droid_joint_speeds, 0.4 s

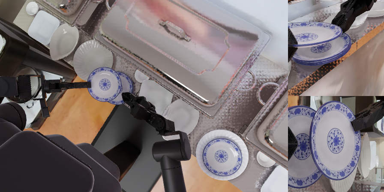R joints 10 -28 39 -115 7 12 48, 209 113 38, -3 91 -42, 100 4 0, 0. L joints 64 22 45 -126 -85 -61 16, 150 265 86, 56 -64 -52, -25 47 -85, 3. Camera 299 -114 862, -6 18 -98, 57 -80 -18

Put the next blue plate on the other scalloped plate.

[0.00, 0.00, 0.00, 0.00, 0.00, 0.00, 0.00, 1.00, 0.00, 0.01, 0.01, 0.00, 0.01, 0.00, -0.01, 1.00]
